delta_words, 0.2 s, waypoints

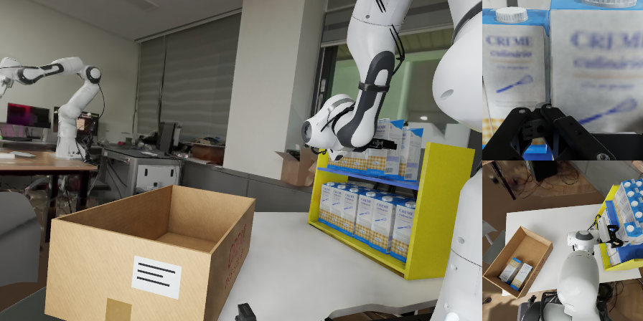R 518 -51 918, 93 1 36, 36 -2 -93, 68. Camera 359, 1 7 100, 99 -12 0

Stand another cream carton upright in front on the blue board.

R right 26 down 7 away 17 tipaway 0 close 38
